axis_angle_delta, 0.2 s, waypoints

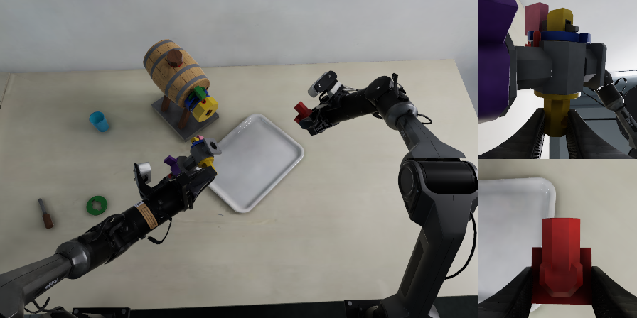R 488 -197 95, 27 54 -80, 74 -65 -18, 46. L 282 54 215, 62 -76 -17, -3 -25 97, 20. Camera 2 -4 857, 44 -1 -90, -3 -100 0

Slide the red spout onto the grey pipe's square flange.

right position: -3.0 3.7 3.0; rotation: 0.86 0.34 -0.38 7.4; gripper: 3.3
left position: 0.0 -0.1 0.0; rotation: 0.10 0.97 -0.23 0.1; gripper: 0.8
